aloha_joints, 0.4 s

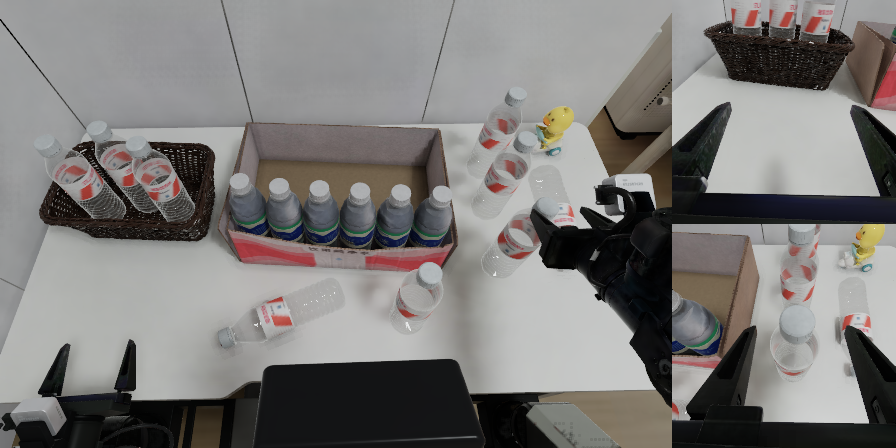R joints 0 63 -53 20 2 0, 255 -328 239, 89 1 -45, 1 -100 0, 66. L joints 1 2 -3 6 1 -2, 120 336 113, 100 2 -2, 2 -100 6, 92. Camera -16 -10 708, 49 -1 -87, -3 -100 0
[0.018, 0.035, -0.057, 0.097, 0.015, -0.044, 1.00, -0.006, 1.106, -0.920, 0.344, 0.035, 0.001, 0.72]

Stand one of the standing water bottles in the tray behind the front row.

[0.018, 0.035, -0.057, 0.097, 0.015, -0.044, 1.00, 0.007, 1.175, -0.800, 0.164, 0.024, 0.007, 0.67]
